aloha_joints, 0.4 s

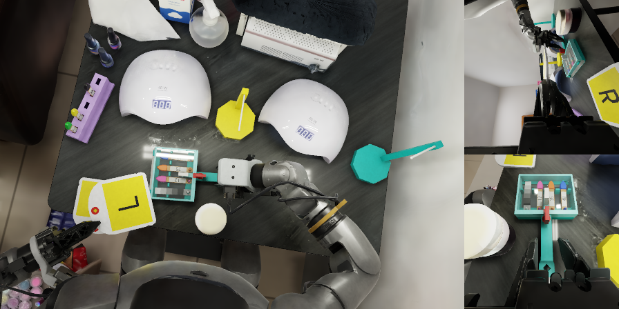R joints -37 -45 54 -5 18 19 50, 219 -25 27, -7 65 -76, 99 10 0, 32. L joints 54 51 21 -7 96 -48 74, 85 190 117, 62 -79 -1, 6 6 -100, 3. Camera 146 30 859, 15 -9 -99, 17 -98 11
[0.946, 0.887, 0.374, -0.116, 1.680, -0.830, 1.296, 0.03, -0.654, -0.792, 0.945, -0.093, 0.314, 0.324, 0.874, 0.39]

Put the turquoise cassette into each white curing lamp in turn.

[0.946, 0.887, 0.374, -0.116, 1.680, -0.830, 1.296, 0.00, -0.643, -0.760, 0.968, -0.047, 0.290, 0.294, 0.861, 0.40]
